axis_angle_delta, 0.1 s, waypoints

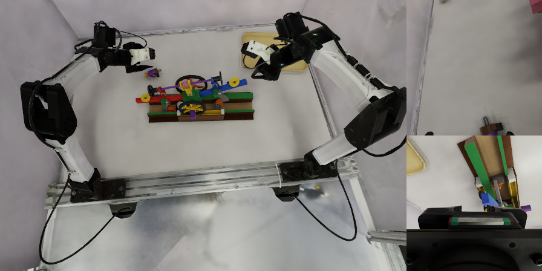R 329 -217 222, 27 46 -85, -89 46 -4, 38. L 466 171 167, 35 -71 -61, -86 1 -51, 52. Camera -145 5 885, 36 -2 -93, -9 -100 -2

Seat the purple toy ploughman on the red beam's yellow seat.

right position: -0.3 1.8 -3.0; rotation: 0.23 0.00 0.97 27.7; gripper: 3.9
left position: 3.5 7.7 -9.1; rotation: -0.41 0.80 0.44 30.1; gripper: 5.2
